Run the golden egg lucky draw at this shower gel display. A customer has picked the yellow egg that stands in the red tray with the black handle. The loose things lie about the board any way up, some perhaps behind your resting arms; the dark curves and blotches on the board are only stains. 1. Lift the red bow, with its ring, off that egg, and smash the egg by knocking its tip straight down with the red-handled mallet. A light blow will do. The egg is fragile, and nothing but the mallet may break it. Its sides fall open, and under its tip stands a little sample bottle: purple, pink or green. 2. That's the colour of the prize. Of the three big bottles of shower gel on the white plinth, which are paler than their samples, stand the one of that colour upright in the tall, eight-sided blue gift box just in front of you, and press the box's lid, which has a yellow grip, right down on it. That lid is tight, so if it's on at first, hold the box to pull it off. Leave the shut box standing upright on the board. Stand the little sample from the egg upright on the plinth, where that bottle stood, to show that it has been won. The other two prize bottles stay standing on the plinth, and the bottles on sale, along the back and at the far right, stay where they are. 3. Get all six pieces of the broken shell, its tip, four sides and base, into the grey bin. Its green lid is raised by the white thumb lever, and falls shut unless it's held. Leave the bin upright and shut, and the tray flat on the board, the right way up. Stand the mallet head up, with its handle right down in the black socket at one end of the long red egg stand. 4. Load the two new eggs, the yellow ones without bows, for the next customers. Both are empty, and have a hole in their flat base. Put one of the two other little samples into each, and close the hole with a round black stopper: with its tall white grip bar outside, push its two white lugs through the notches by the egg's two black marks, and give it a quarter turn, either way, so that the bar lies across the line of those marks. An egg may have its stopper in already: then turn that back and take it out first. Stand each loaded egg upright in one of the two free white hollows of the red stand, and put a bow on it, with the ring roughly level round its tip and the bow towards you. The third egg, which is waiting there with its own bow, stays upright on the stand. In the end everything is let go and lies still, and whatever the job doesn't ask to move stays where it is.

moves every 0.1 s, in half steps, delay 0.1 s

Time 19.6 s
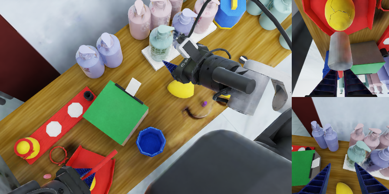C578 R518713327436558551563500578056e622670266 L460743239536588531434500575014e460682157

hold
L500530500
L500560500
L503576497
L504552495
L504522495
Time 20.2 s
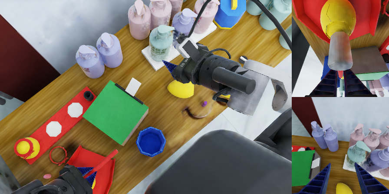C578 R518713327436558551563500578056e622670266 L460752240535588532434499575014e461684158

L501510496
L501478496
L501446496
L502430515
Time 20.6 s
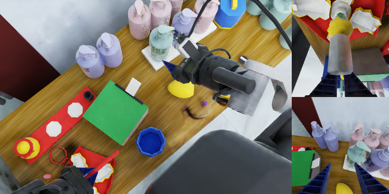C578 R518713327436558551563500578056e622670266 L461752239536588531434501575014e462684158

L506434529
L504460522
L501488508
hold
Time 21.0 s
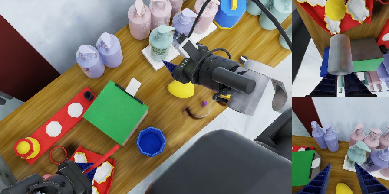C578 R518713327436558551563500578056e622670266 L462740243536588531434500575014e459683160

hold
hold
hold
hold
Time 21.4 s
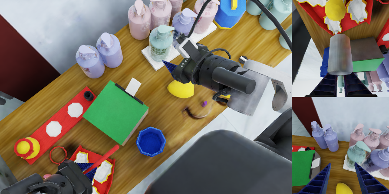C578 R518713327436558551563500578056e622670266 L462740243536588531434500575014e459683160

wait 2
L507500519511506512490
L514502542521510524490
L527498551526514528490
L527498548526514528490
L526498549526516528490
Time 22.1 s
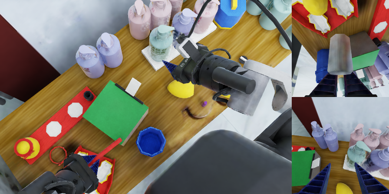C578 R518713327436558551563500578056e622670266 L463741251523588541441479578014e463685159

L525498551524516527490
L519494551522516527490
L513492549520516528490
L505486549516516530490
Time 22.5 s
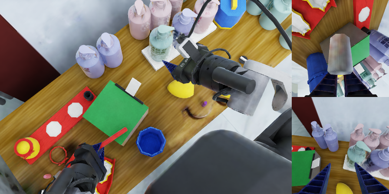C578 R518713327436558551563500578056e622670266 L466741261509584554456455578014e468687159

L502484549513518530490
L492478554512520532490
L486478552508520534490e498508538
L478476552505520534490e492508546
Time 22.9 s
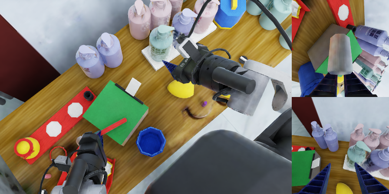C578 R518713327436558551563500578056e622670266 L465738271498580560479441578014e468688163

L476474551502520534490
L472472550501518535490
L474472551501520535490
L474474551501520535490
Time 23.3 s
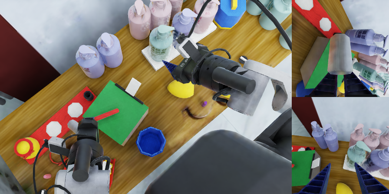C578 R518713327436558551563500578056e622670266 L459733281486577562504438578014e465689172

L472474550500520537490
L478476547498520536490
L479478545499522534490
L481482539499522534490
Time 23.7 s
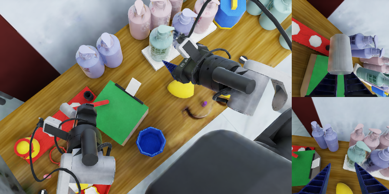C578 R518713327436558551563500578056e622670266 L453728289476573564528442576014e461687181

L481484537498522536490e488492529
L485488535497524534490
L491490535498524533490
L491492529495524533490
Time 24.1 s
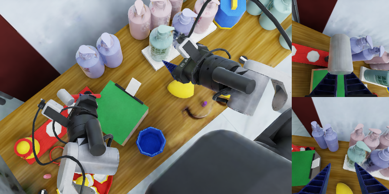C578 R518713327436558551563500578056e622670266 L450725298469567568555454570014e457685187

L493496526495524533490
L496496526495524533490
L498500520494524532490
L497498521494526532490
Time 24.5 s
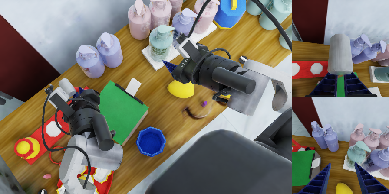C578 R518713327436558551563500578056e622670266 L448724303466562571575472560014e454682191

L497500521492526533490
L498508520495522530490
L501514517496520526490
L499534510495514517490
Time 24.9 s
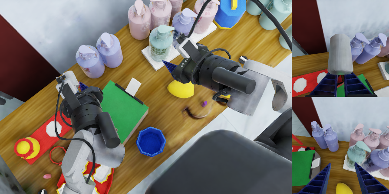C578 R518713327436558551563500578056e622670266 L448724307465558574587490549014e451680194

L498540506496508510490
L500538500498504506490
L503530500e517512496
L503528500
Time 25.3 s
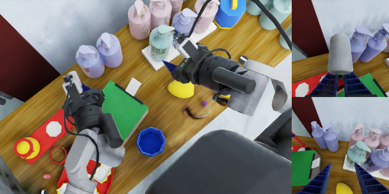C578 R518713327436558551563500578056e622670266 L448732308465556575590499543014e453680195

L500522500
L497516500
L502514501
L502514501
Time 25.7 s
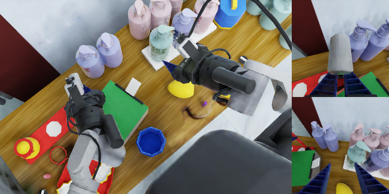C578 R518713327436558551563500578056e622670266 L448736308465556575590499543014e455682194

L503514500
L503512500
L503512500
L503508500
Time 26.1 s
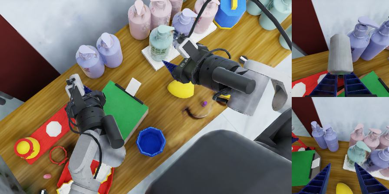C578 R518713327436558551563500578056e622670266 L448738308465556575590499543014e456683195

L503504500
hold
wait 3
L502508501
L502516501
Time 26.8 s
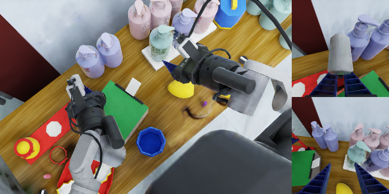C578 R518713327436558551563500578056e622670266 L448739308465556575590499543014e456683195

L500524500
L500526497
L500532497
L500544494
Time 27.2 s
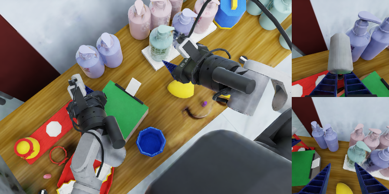C578 R518713327436558551563500578056e622670266 L448742310465555576591500542014e458684195

L501558487
L501570477493498496490
L499566470491496495526
L500500500500500500526
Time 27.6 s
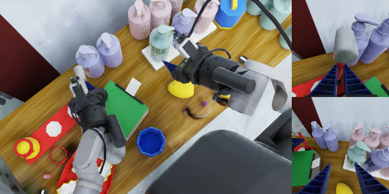C578 R518713327436558551563500578056e622670266 L448744313466552578591498541017e460684197

L500500500500500500521
L499480513
L497510492
L498504496
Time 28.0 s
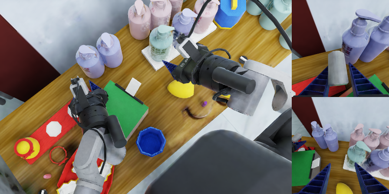C578 R518713327436558551563500578056e622670266 L449745312466552578591498541039e460684197

L497502497
L497502497
hold
hold
L494502492500500500519
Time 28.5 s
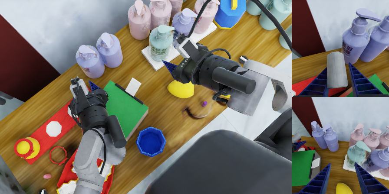C578 R518713327436558551563500578056e622670266 L449745312466553578591498541039e460684197

L491502486500500500519
L505494464500500500511
L521484446
L527486433498496499500
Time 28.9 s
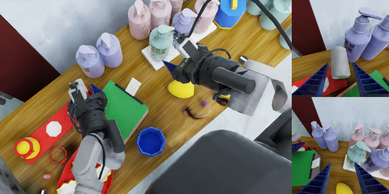C578 R518713327436558551563500578056e622670266 L449744307466553578591498541057e459685192

L524486433498494499500
L517492432497486500500
L507498432497478500500
L508502430497476497500
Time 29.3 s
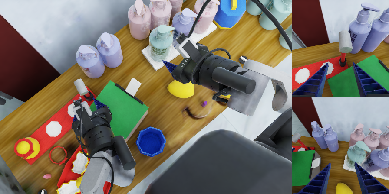C578 R518713327436558551563500578056e622670266 L452742294459553574587499548057e461687181

L504504429494474498500
L504504429491474495500
L505502430490474494500
L501500429487474491500e535510475
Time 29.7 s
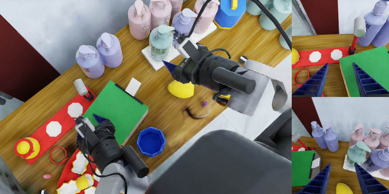C578 R518713327436558551563500578056e622670266 L452743279448558562577501564057e468690175

L503500430485476487500
L501500429483478485500
L503498430480478483500
L503498430480478483500
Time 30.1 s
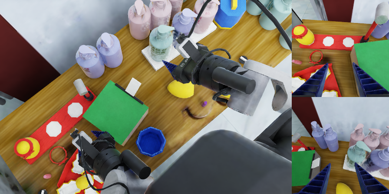C578 R518713327436558551563500578056e622670266 L452743264444570545565503576057e473691171

L501496432480478483500
L503504430483480483500
L501506435488480484500
L498516432491480486500
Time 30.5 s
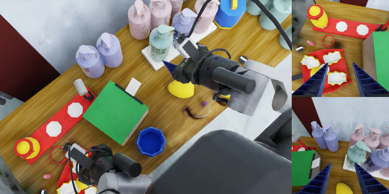C578 R518713327436558551563500578056e622670266 L453743252447580529555506583057e476692170

L496520432495482490500
L496526438499484492500
L497524449501486493500e525492456
L496520459501490496500e525494463
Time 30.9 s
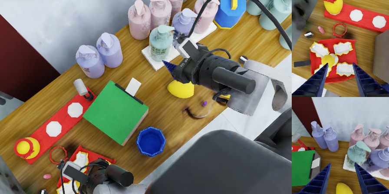C578 R518713327436558551563500578056e622670266 L453748237451585519544505590057e478691162

L499512477503494497500
L497510482501494498500
L496510480501494498500
L496510478501496498500
